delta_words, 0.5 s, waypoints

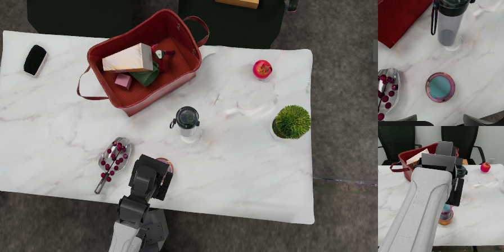R -123 1345 40, 20 84 51, 93 0 -37, 74. Camera 1534, 0 99 17, 100 0 0

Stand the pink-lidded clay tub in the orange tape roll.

R left 2 up 5 near 2 tipnear 1
